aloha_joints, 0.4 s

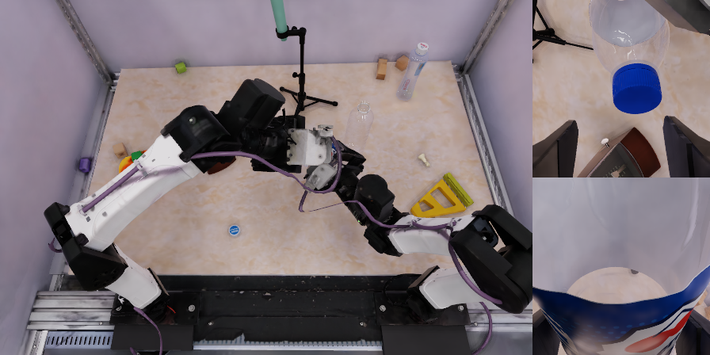R joints 40 79 19 57 11 -45, 328 -107 168, 87 49 -6, 38 -59 71, 61. L joints -52 89 101 -59 4 50, 256 2 310, 36 -59 -72, -87 8 -49, 49. Camera -168 4 952, 48 4 -87, 1 -100 -4
[-0.913, 1.557, 1.769, -1.026, 0.070, 0.875, 0.56, 0.691, 1.372, 0.330, 0.992, 0.184, -0.792, 0.70]

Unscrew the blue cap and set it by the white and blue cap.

[-0.916, 1.523, 1.679, -0.971, 0.063, 0.867, 0.73, 0.691, 1.372, 0.330, 0.994, 0.184, -0.792, 0.23]
